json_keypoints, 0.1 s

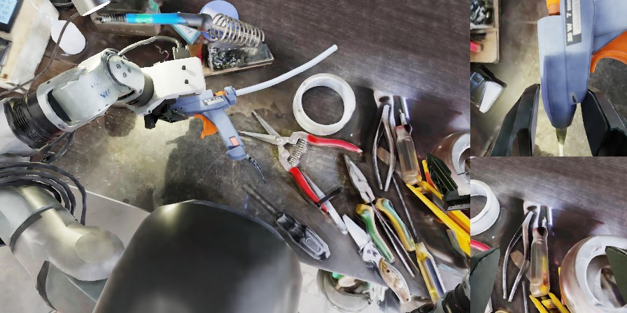R 306 -265 128, 71 36 -61, 41 -91 -5, 82. L 258 155 62, 20 -38 -90, -86 -51 2, 32. Camera 110 8 653, 16 6 -98, 34 -94 0
{"right": {"points": [221.2, -307.7, 200.3, 285.4, -218.4, 130.4, 327.5, -311.0, 125.0]}, "left": {"points": [233.5, 200.7, 170.1, 235.3, 142.0, 62.3, 279.9, 168.3, 61.2]}}

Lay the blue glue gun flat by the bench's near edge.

{"right": {"points": [221.2, -307.7, 200.5, 285.5, -218.5, 130.5, 327.5, -311.1, 125.2]}, "left": {"points": [234.8, 200.4, 175.4, 251.9, 148.3, 68.2, 269.2, 158.4, 67.9]}}
